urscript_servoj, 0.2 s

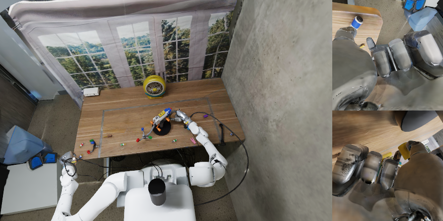R joints -41 -39 -33 -76 0 16 5, 616 -113 74, 14 82 -56, -98 17 1, 17, tips -34 -152 236, -34 -179 237, -11 -149 138, 8 -150 135, 27 -154 126. L joints 124 49 -40 -107 13 18 4, 314 660 52, 22 -2 -98, 55 83 10, 25, tips -53 150 232, -51 182 232, -27 152 133, -6 155 129, 17 164 122. Camera -182 -35 1406, 55 -3 -84, -7 -100 -1
servoj([-0.7138, -0.6833, -0.5842, -1.3295, -0.0081, 0.2752, 0.0955]) # right
rq_move(208) # right
set_thumb([-0.034, -0.152, 0.236]) # right
set_index([-0.034, -0.179, 0.237]) # right
set_middle([-0.011, -0.149, 0.138]) # right
set_ring([0.008, -0.150, 0.135]) # right
set_little([0.027, -0.154, 0.126]) # right
servoj([2.1590, 0.8538, -0.7013, -1.8616, 0.2270, 0.3180, 0.0633]) # left
rq_move(188) # left
set_thumb([-0.053, 0.150, 0.232]) # left
set_index([-0.051, 0.182, 0.232]) # left
set_middle([-0.027, 0.152, 0.133]) # left
set_ring([-0.006, 0.155, 0.129]) # left
set_little([0.017, 0.164, 0.122]) # left

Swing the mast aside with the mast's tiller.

servoj([-0.6979, -0.6700, -0.5920, -1.3136, -0.0144, 0.2740, 0.0974]) # right
rq_move(255) # right
rq_move(180) # left
